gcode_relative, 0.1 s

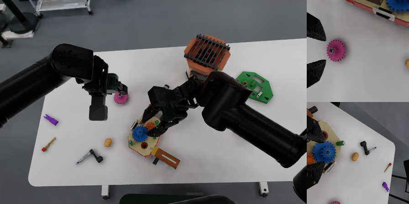R 407 96 100, -21 68 -70, 96 30 0, 39. L 554 219 84, 26 -1 -96, 2 100 -1, 40. Camera 155 -3 854, 42 9 -90, 3 -100 -9

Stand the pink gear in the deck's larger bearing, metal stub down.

T1 G91 G1 X0.0 Y0.0 Z0.0 A0.0 B0.0 C0.0 S39.7
T2 G91 G1 X-0.1 Y0.2 Z-1.6 A0.0 B0.0 C0.0 S39.8
